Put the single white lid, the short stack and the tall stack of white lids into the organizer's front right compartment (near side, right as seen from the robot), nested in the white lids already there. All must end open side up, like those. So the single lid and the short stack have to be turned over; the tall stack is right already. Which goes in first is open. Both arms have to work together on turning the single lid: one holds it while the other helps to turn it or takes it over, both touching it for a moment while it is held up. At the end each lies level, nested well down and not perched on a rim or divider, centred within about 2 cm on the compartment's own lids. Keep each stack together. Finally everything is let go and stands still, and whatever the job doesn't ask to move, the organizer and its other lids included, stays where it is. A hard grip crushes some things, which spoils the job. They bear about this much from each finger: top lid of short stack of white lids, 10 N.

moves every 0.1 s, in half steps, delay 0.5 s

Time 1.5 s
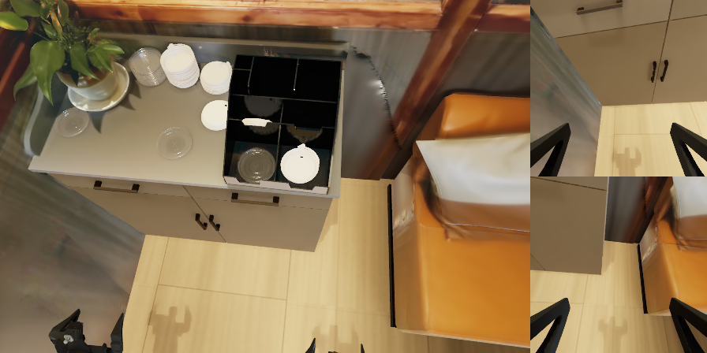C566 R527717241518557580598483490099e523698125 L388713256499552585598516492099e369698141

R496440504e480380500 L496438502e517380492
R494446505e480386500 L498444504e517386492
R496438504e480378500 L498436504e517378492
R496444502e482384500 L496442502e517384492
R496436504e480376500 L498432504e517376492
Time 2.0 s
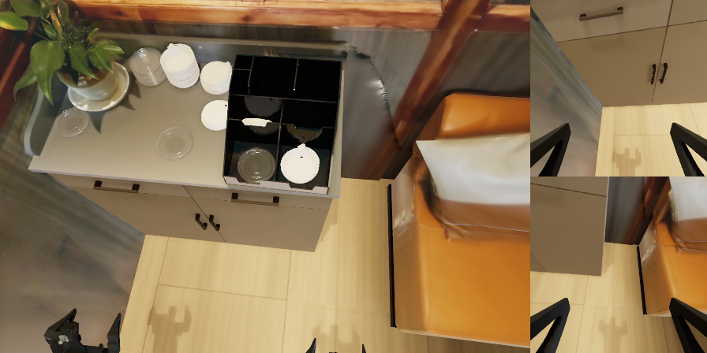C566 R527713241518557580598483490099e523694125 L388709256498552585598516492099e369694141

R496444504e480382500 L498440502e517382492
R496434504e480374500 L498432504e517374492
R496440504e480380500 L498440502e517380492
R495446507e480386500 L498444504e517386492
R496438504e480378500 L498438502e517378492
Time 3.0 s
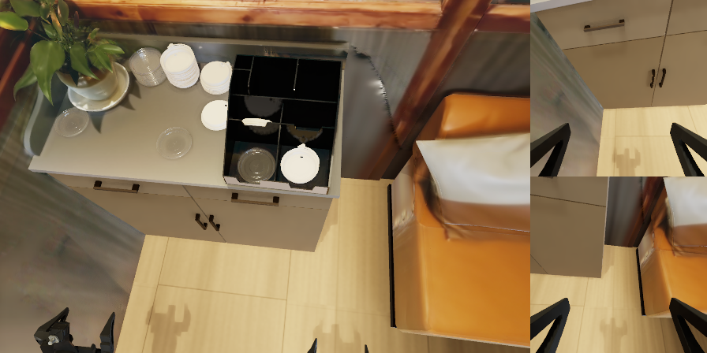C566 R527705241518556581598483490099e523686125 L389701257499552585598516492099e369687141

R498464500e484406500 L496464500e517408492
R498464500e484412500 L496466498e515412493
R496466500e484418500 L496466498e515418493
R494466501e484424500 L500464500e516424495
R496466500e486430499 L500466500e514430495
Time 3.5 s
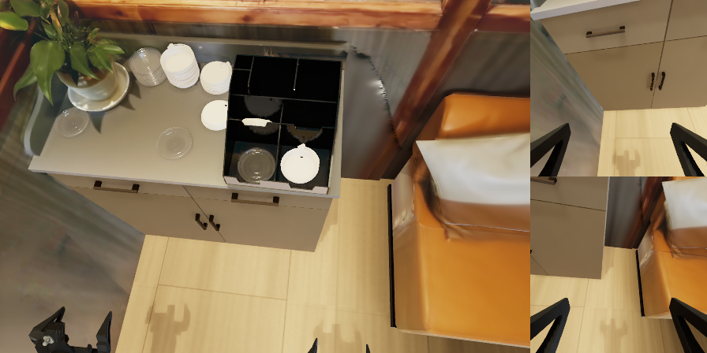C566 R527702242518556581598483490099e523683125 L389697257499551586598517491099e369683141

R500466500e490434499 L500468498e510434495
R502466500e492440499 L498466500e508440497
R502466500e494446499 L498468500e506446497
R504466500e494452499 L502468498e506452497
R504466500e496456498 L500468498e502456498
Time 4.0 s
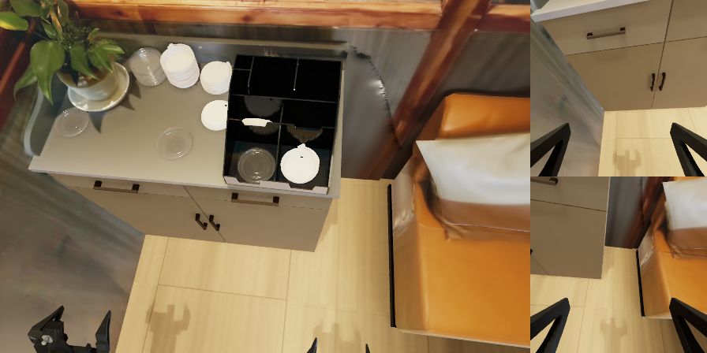C566 R527702242518556581598483490099e522679125 L389697257499551586598517491099e370679141

R502466500e498462500 L500468498e502462498
R500472500e500468500 L500474498e502468498
R500476500e500474500 L500480498e502474498
R500482502e500480500 L500486498e502480498
R500488502 L500492498
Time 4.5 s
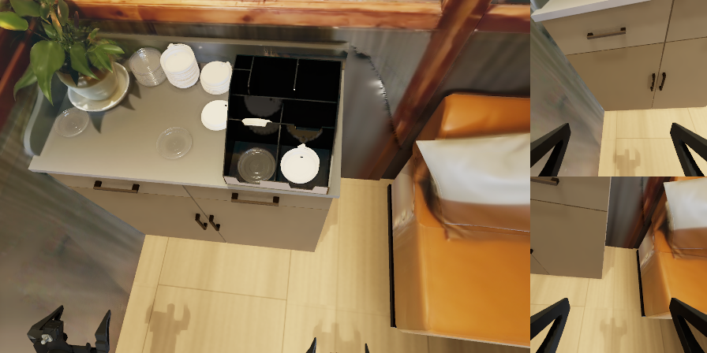C566 R527701242518556581598483490099e521676125 L388696257499551586598517492099e371676141

R500492502
hold
hold
hold
hold
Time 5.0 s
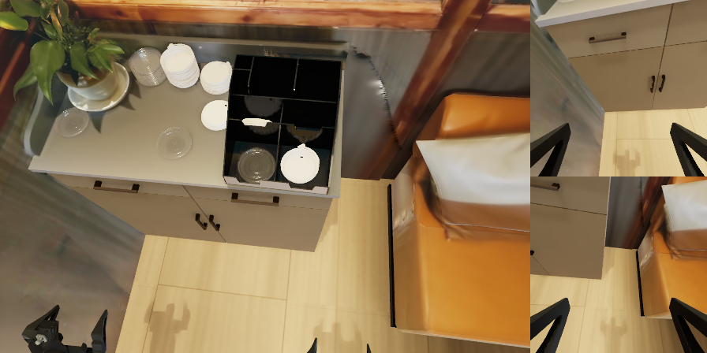C566 R527698242518556581598483490099e521672125 L388693258499551586598517492099e371673141

hold
hold
R505472487502496502500 L500476484498504498500
R510444475505492506500 L501454468498510496500
R522404460511490505500 L497418452501516494500
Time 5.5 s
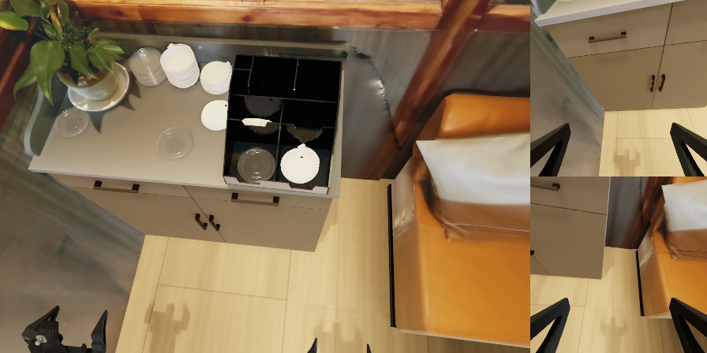C566 R527698242518556581598483490099e522672125 L388693257499551586598517492099e370672140

R535390446510488503500 L487398445502518496500
R531380447513486505500 L483384443504518496500
R529378449513488505500 L491384443503518494500
R527380447510488503500 L495386442504518496500
R525382445510486503500 L494388438504520496500
R527382445512486503500 L494392438502520496500
R527386447510488503500 L490396441502518498500
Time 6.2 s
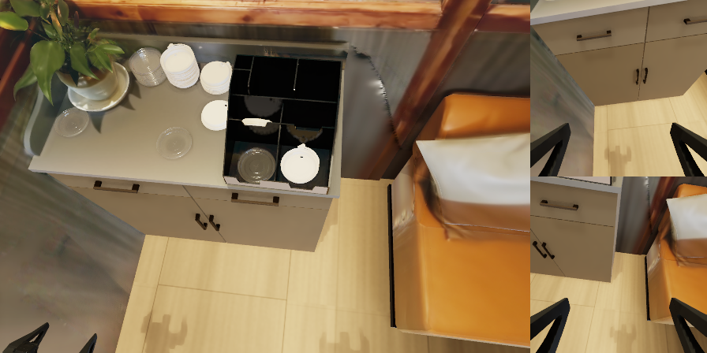C566 R528681235505554584600491500099e529670118 L390682246512557581597509479099e364671133

R520410458508490501500 L496414454504514498500
R517430468508494499500 L495434464504510502500
R508468479 L500466480502506500500
R505490489 L497482494
R499500494 L500494498
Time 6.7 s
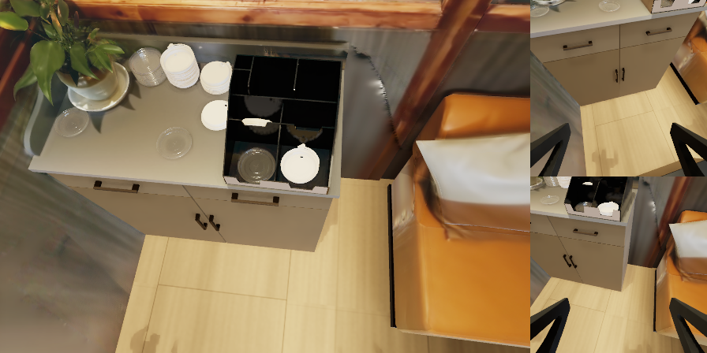C566 R534653223489547588599500512099e541663109 L389659230531558575593500462099e352666127

R499502494 L500494500
R499502494 L500494500
R499502494 L500494500
R502500496 L500494500
L502494500
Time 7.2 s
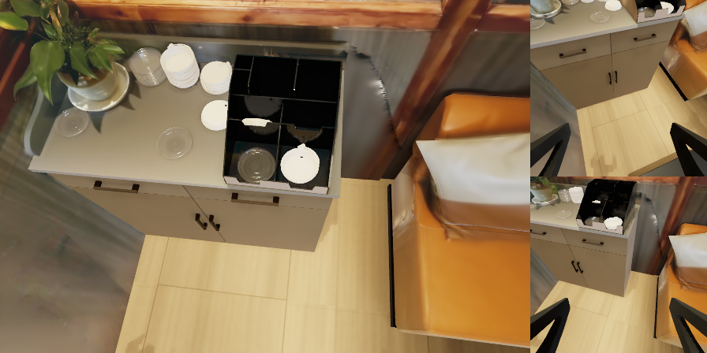C566 R536641218485543589599500516099e546659107 L389649224536557574590499457099e347663126

L502496500
L502496500
hold
hold
B505499500
B510499500
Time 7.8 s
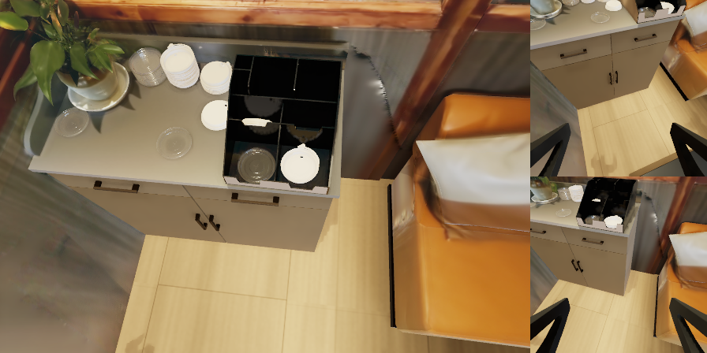C566 R536642217486543589599500516099e547659106 L389648224535557574590500457099e347663126

B515498499
B518497499
B520497500
B520497500
B520497500
B520496499
B520496499
B520496500
B520496500
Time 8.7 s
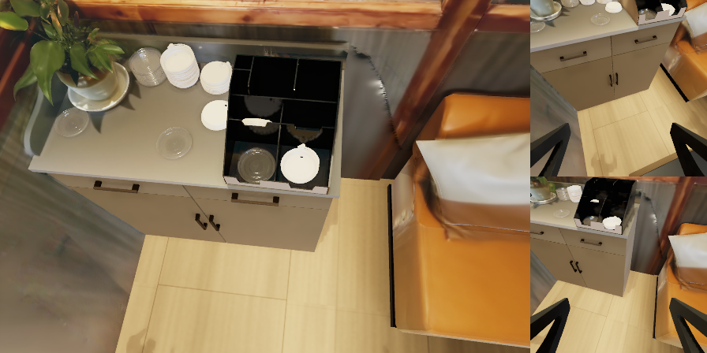C566 R537642221486543589599500516099e547659110 L390648228536557574590500457099e347662130

B520497499
B520497500
B519497500
B519497499
B519496499
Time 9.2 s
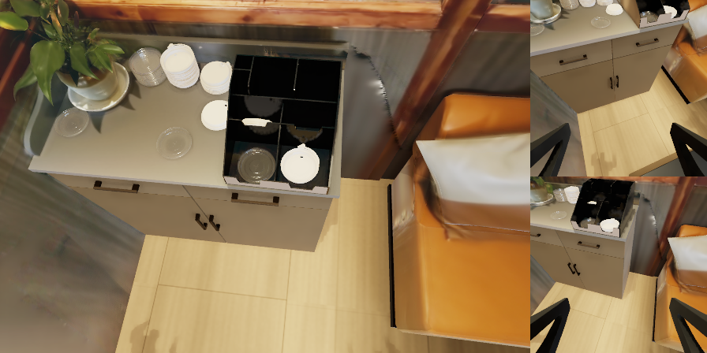C566 R539642227486543589599500516099e549659116 L391648234536557574590500457099e349662136

B520496500
B520496500
B520496499
B520497499
B520497500
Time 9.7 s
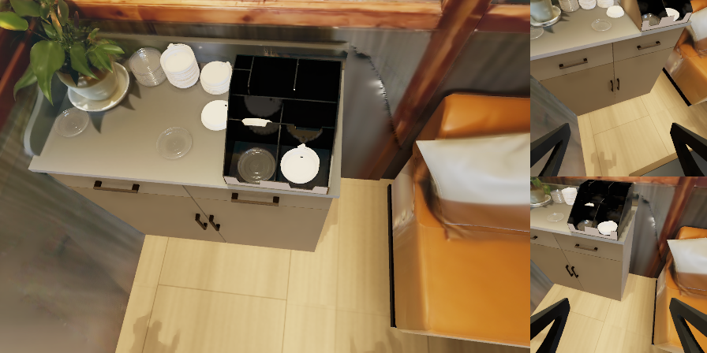C566 R540642233486543589599500516099e550659122 L392648240536557574590500457099e350662142

B520497500
B520496499
B520496499
B520496500
B520497500
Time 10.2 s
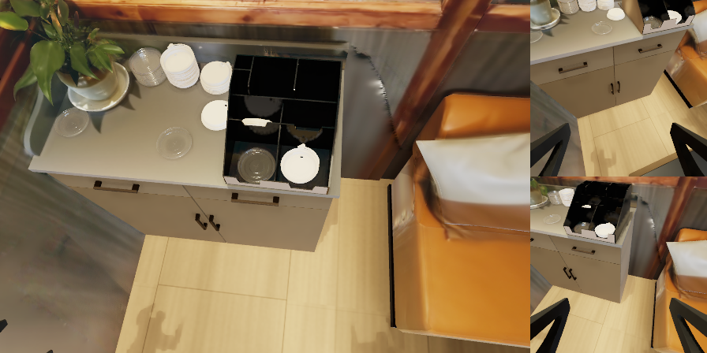C566 R542642239486543589599500516099e552659128 L394648246536557574590500457099e352662148

B520497499
B519497500
B519496500
B519496499
B520496500
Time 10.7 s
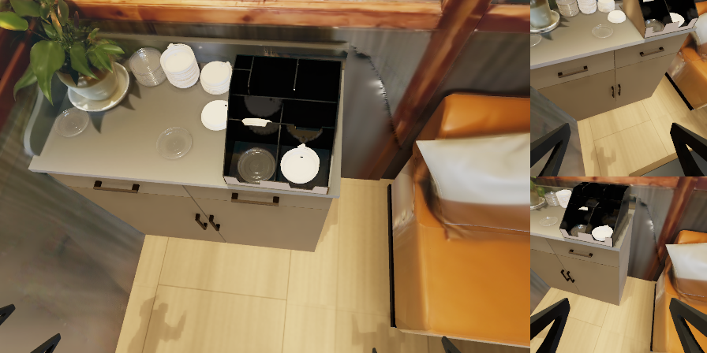C566 R543642245486543589599500516099e553659133 L396648252536557574590500457099e353662154

B520496500
B520497499
B520497499
B520497500
B520497500
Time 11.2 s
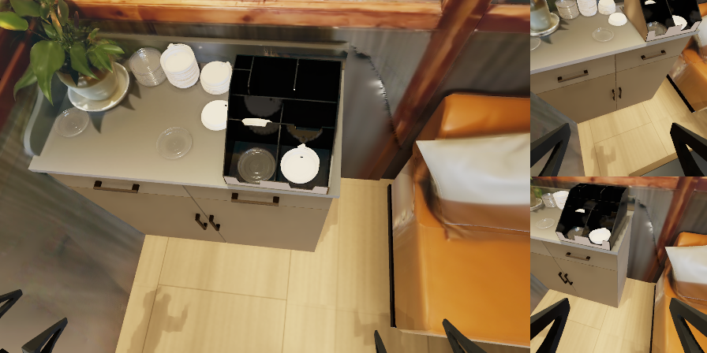C566 R545642251486543589599500516099e555659139 L397648258536557574590500457099e355662160

B520496500
B520496500
B520496499
B520496499
B520497500
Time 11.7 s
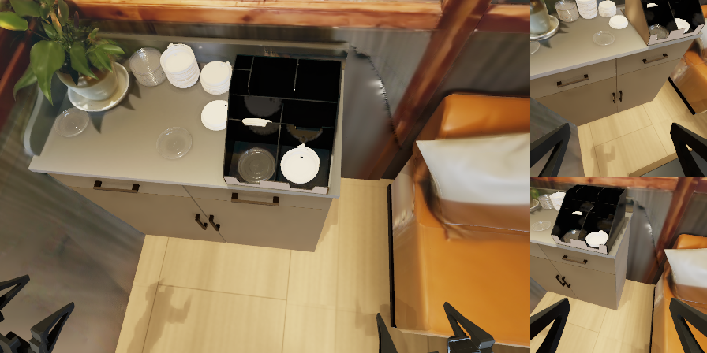C566 R546642257486543589599500515099e556659145 L399648264536557574590500457099e356662166

B520497500
B519497499
B519496499
B519496500
B520496500
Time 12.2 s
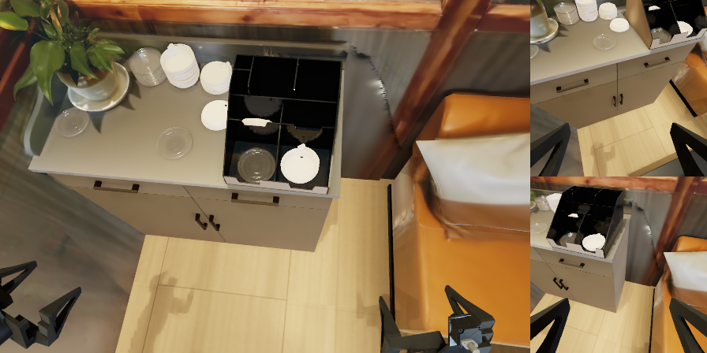C566 R548642262486543589599500515099e558659151 L400648270536557574590500456099e358662172

B520496499
B520497500
B520497500
B520497500
B520497499
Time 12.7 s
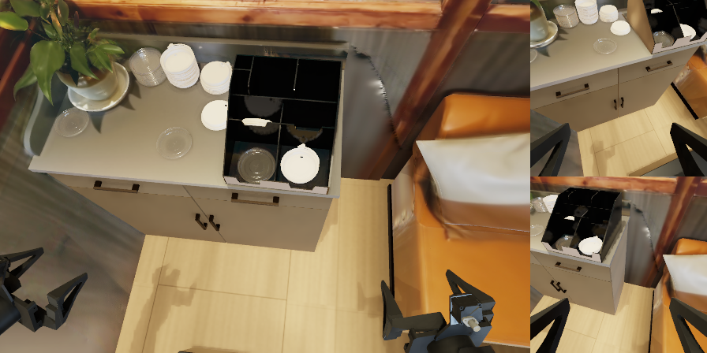C566 R549642268486543589599500515099e559659157 L402648276536557574590500456099e359662178

B520496499
B520496500
B520496500
B520496499
B520497500
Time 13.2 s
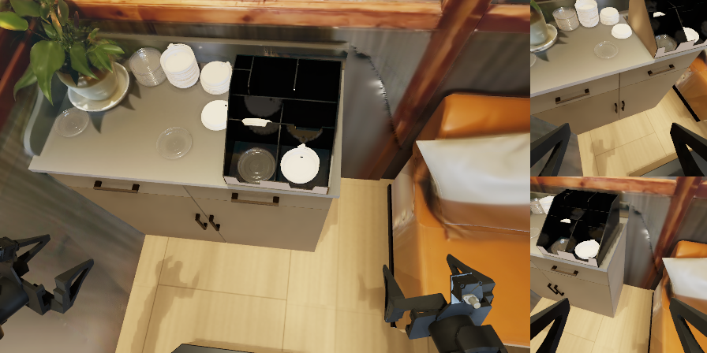C566 R551642274486543589599500515099e560659163 L403648282536557574590500456099e361662184

B520497500
B519497499
B519497500
B519496500
B520496499
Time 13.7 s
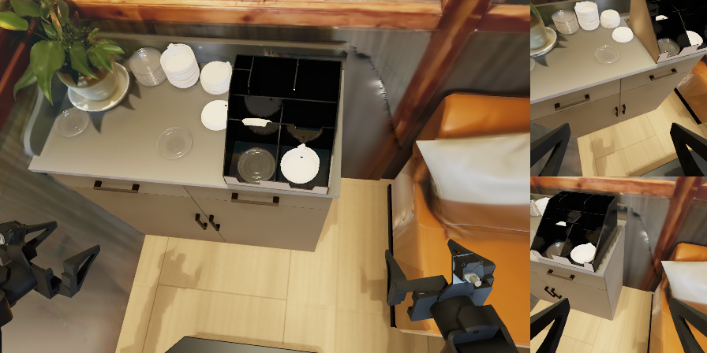C566 R553642280486543589599500515099e562659169 L405648288536557574590500456099e362662190

B520496499
B520496500
B520497500
B520497500
B520497500
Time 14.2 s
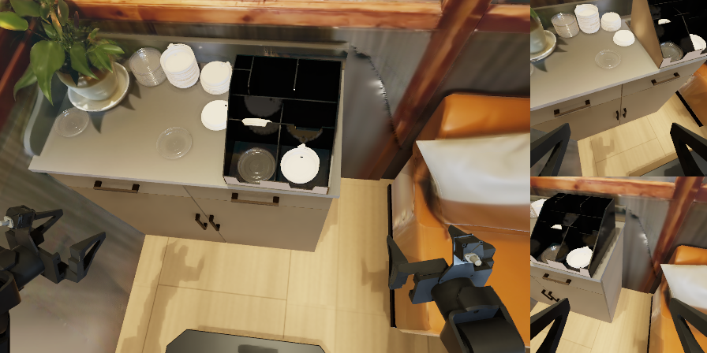C566 R554642286486543589599500515099e563659174 L406648293536557574590500456099e363662196

B520496499
B520496499
B520496500
B520496500
B520497500
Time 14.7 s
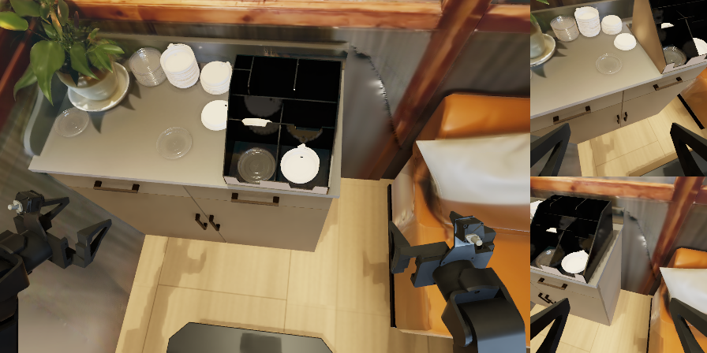C566 R556642292486543589599500515099e565659180 L408648300536557574590500456099e365662202

B520497499
B520497499
B520497500
B519496500
B519496499
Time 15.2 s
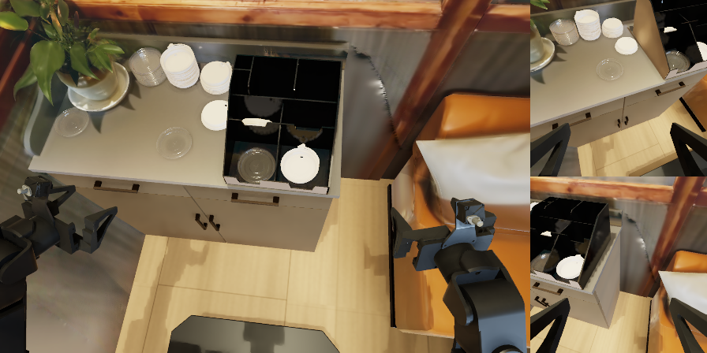C566 R557642298487543589599500515099e567659186 L410648306536557574590500456099e367662208

B519496499
B520496500
B520497500
B520497500
B520497499
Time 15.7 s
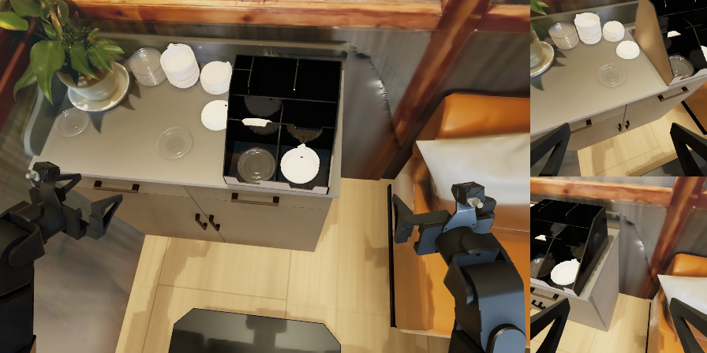C566 R559642304487543589599500515099e568659192 L411648312536557574590500456099e368662214

B520497499
B520496500
B520496500
B520496499
B520496500
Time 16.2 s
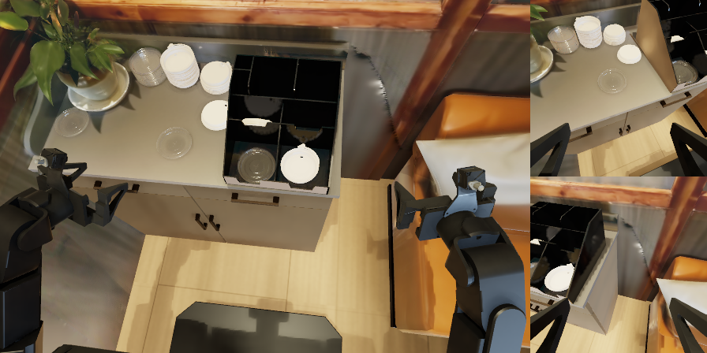C566 R560642309487543589599500515099e569659198 L413648317536557574590500456099e370662220

B520497500
B520497499
B520497499
B519496500
B519496500
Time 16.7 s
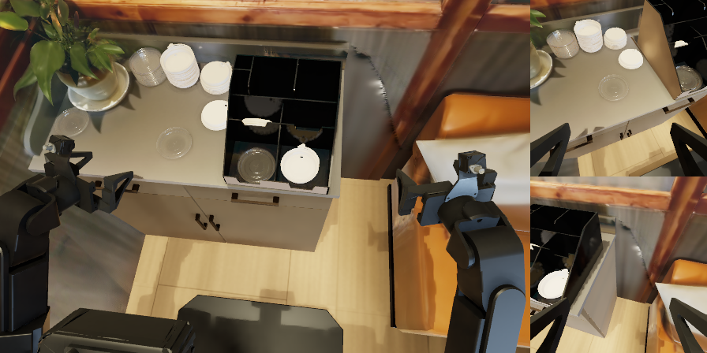C566 R562642315487543589599500515099e571659204 L414648323536557574590500456099e371662226

B519496500
B520497499
B520497499
B520497500
B520496500
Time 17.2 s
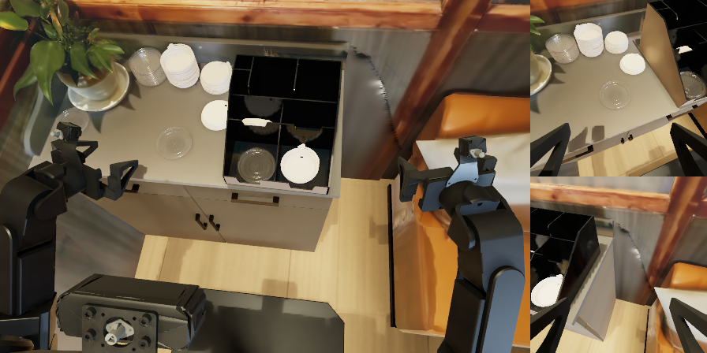C566 R563642321487543589599500515099e572659210 L416648329536557574590500456099e373662232

B520496499
B520496500
B520496500
B520497499
B520497499
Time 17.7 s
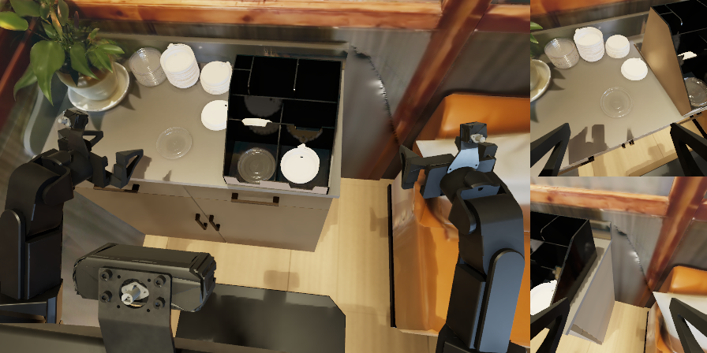C566 R565642327487543589599500515099e574659215 L418648335537557574590500456099e374662238

B520497500
B520497500
B519496499
B519496500
B519496500
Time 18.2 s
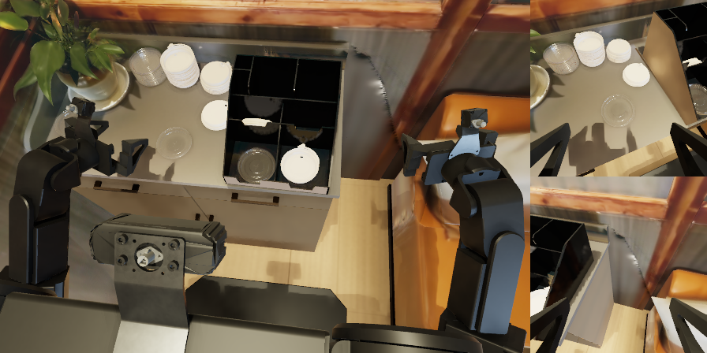C566 R567642333487543589599500515099e576659221 L419648341537557574590500456099e376662244

B520496499
B520497499
B520497500
B520497500
B520497500
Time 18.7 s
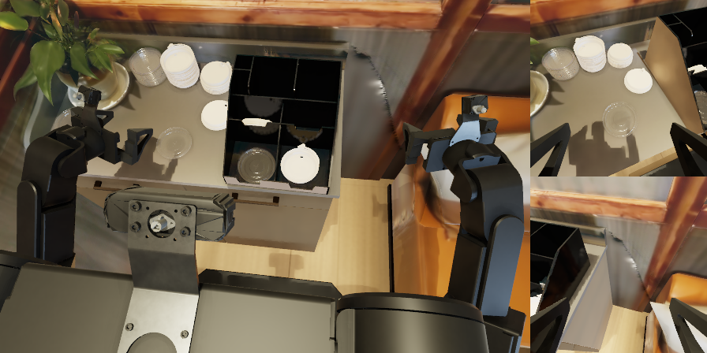C566 R568642339487543589599500514099e577659227 L421648347537557574590500456099e377662250

B520496500
B520496499
B520496499
B520496500
B520497500
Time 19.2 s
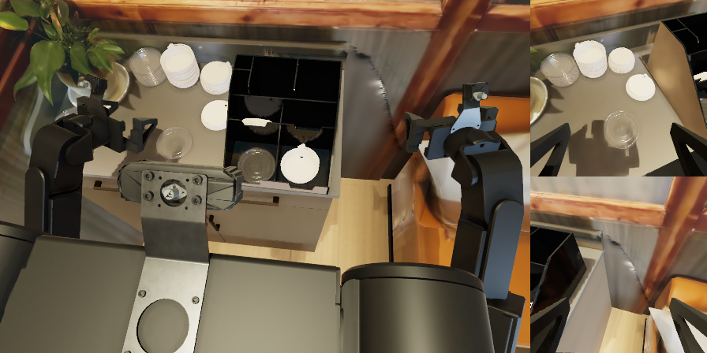C566 R570642344487543589599500514099e579659233 L422648353537557574590500456099e379662256

B520497500
B520497499
B520497499
B519496500
B519496500
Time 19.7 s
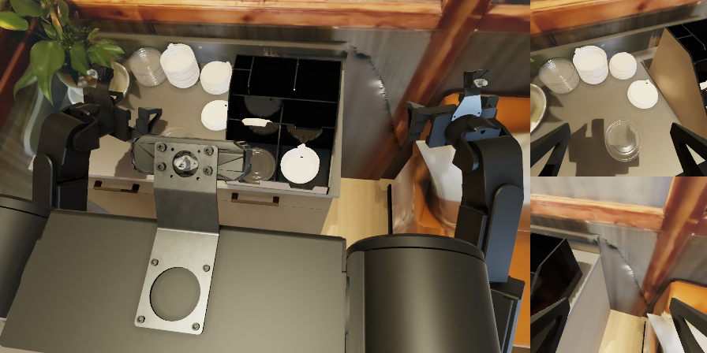C566 R572642350487543589599500514099e580659239 L424648359537557574590500456099e380662262

B514497500
B510498500
B505499500
hold
hold
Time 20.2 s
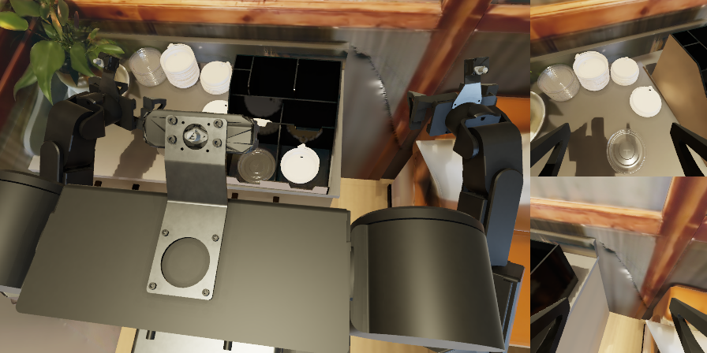C566 R573642356487543589599500514099e582659245 L426648365537557574590500455099e382662268

hold
L501500508499510506500
L502502516499518510500
L495504531498524518500
L496510537496528521500
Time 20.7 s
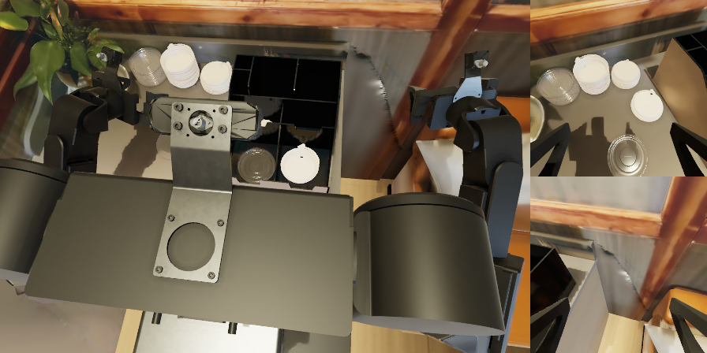C566 R574642359487543589599500514099e582659247 L426648368537557574590500455099e382662271

L495510541496530521500
L494512539496530521500e445440563
L493514541496528523500e449438566
L494514537494530523500
L496512539496530521500
L493512541496528521500
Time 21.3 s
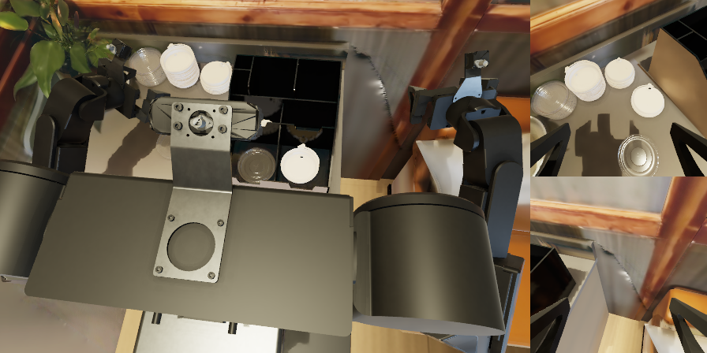C566 R574642359487543589599500514099e582659247 L428649372545562564577510437099e374655280

L493512541494528521500
L493510541496528521500
L491508541496526521500
L490510539494526521500
L493510541496528521500
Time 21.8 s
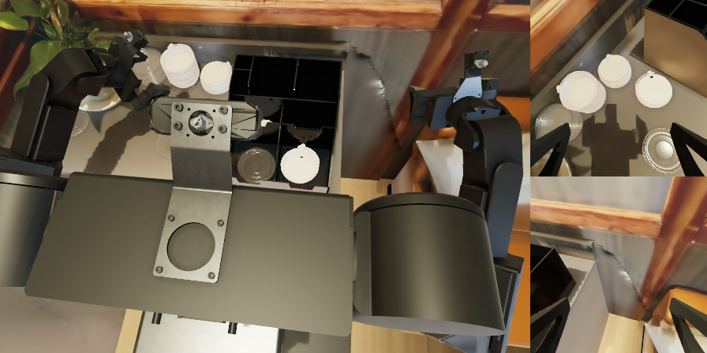C566 R574642359487543589599500514099e582659247 L429651380549572549552521417099e365643296

L493510541496528521500e510448567
L495510541494526521500e516448567
L492512539496526523500
L495512543496526521500
L506514540494528519500
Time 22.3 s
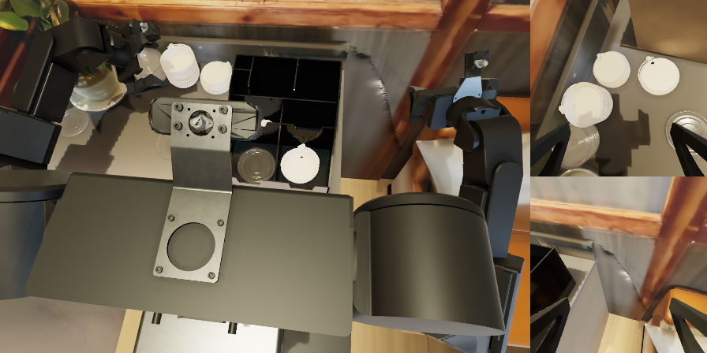C566 R574642359487543589599500514099e582659247 L429653388547581534521527406099e365632313

L507510542496528519500e542458566
L502508540496528519500e531432563
L498506536496528521500
L502502534496530521500
L509502525496530519500e534404553
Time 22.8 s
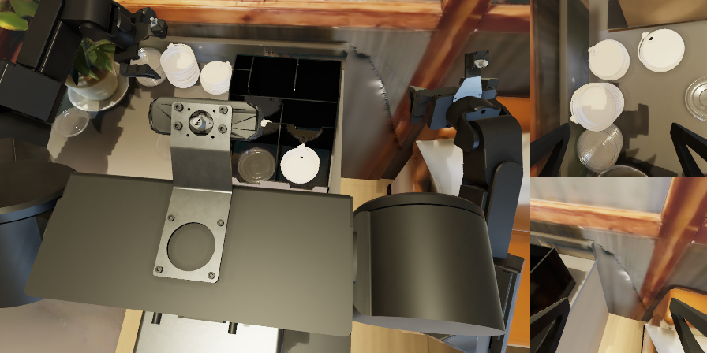C566 R574642359487543589599500514099e582659247 L428655396538590520488526404099e370621329

L512508521498528518500
L500516518498524522500
L499516510496520517500
L496516515500520518500e541442528
L496516515500520516500e543446525
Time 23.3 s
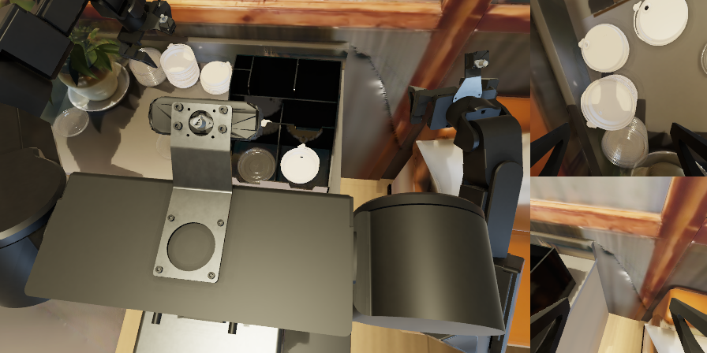C566 R574642359487543589599500514099e582659247 L428658406527596509459520411099e378604344

L494516515498518516500
L496518515500518518500
L499512508499510512500
L499506508499510510500
L496504515501512508500
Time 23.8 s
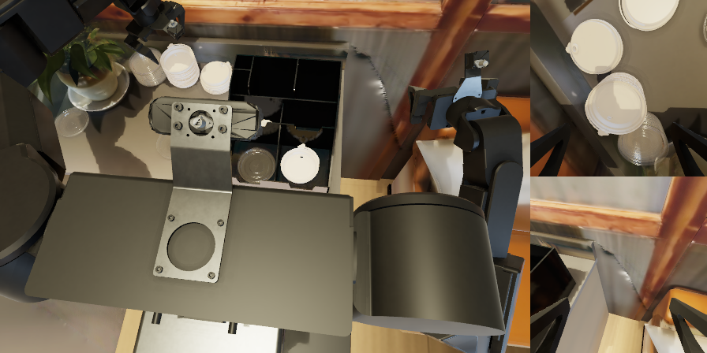C566 R574642359487543589599500514099e582659247 L429661409516599503439513422099e387588352

L498506514501512510500
L499502510501506508500
L499504510501506508500
L497504512501510510500
L497504510501510510500
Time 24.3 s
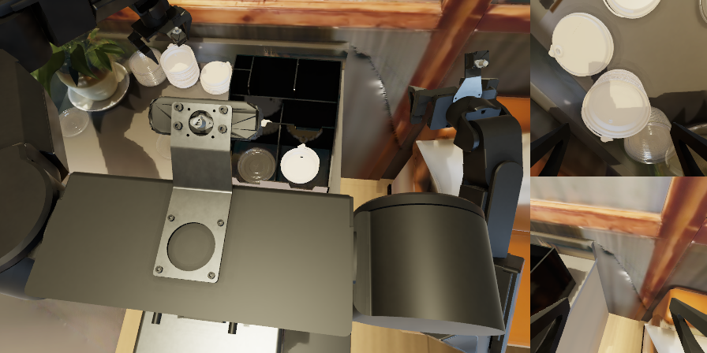C566 R574642359487543589599500514099e582659247 L429665411508600500428506430099e394583356

L501498508502506504500
L499494508
L497494506e508488503
L495494507e508488503
L494492505
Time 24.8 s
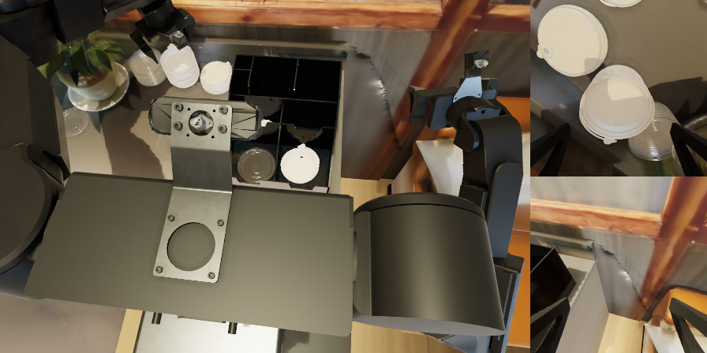C566 R574642359487543589599500514099e582659247 L429668413502600499423501437099e399582358

L499494506
L502494504
L502496504
L502496502
hold
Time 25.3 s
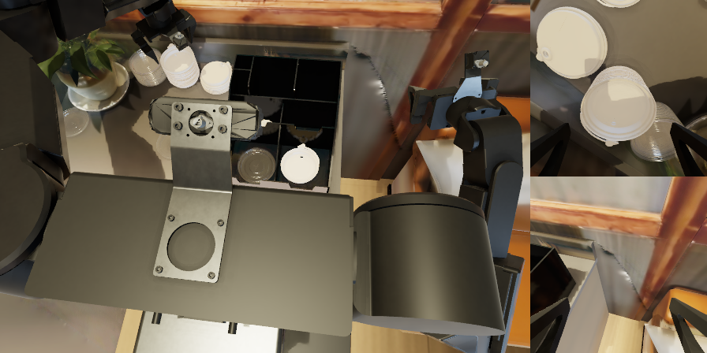C566 R574642359487543589599500514099e582659247 L429668413501600499422501438099e401581358

hold
hold
hold
hold
L500504500
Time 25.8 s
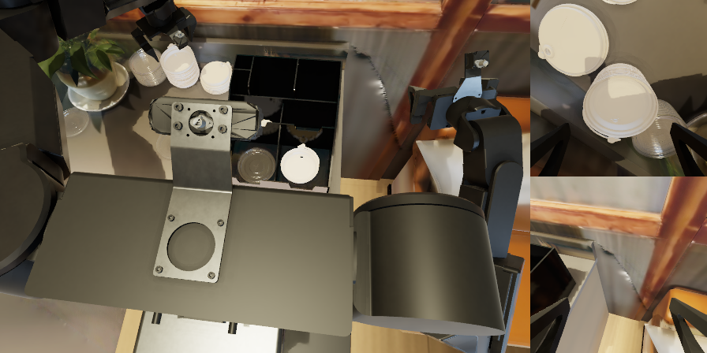C566 R574642359487543589599500514099e582659247 L429668414501600500422501438099e401581358

L500510500
L500516498
L502514496
L503518494
L503522494
L501526494
L501520494
L501518494
L502520496
L502522496
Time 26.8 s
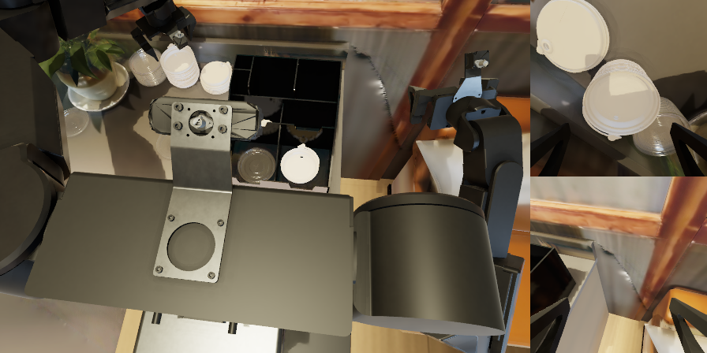C566 R574642359487543589599500514099e582659247 L428669415500600502422501438099e401581358

L501520494
L501516494
L501514494
L503518494
L504522496
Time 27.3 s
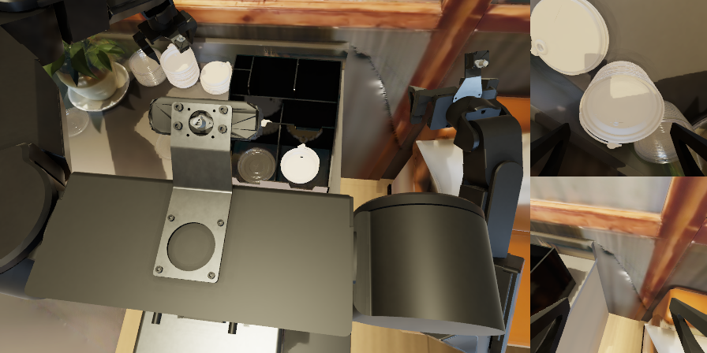C566 R574642359487543589599500514099e582659247 L429672415501600501422501438099e402583359

L502524496
L501524494
L499520494
L501520494
L504520496
